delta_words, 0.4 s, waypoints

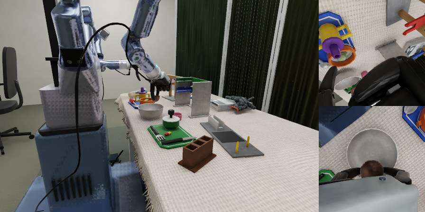R -19 188 791, -21 97 8, 33 0 94, 39, tips -11 68 132, -10 128 139, -16 85 83, -34 84 78, -53 89 76. L -77 117 1122, 54 74 -41, 84 -45 30, 104, tips 19 35 127, 20 156 135, 23 85 77, 39 86 69, 57 92 62. Camera 286, 0 28 96, 100 0 0

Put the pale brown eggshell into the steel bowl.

R left 5 down 4 away 3 tipaway 0 close 3t500500500i500500500
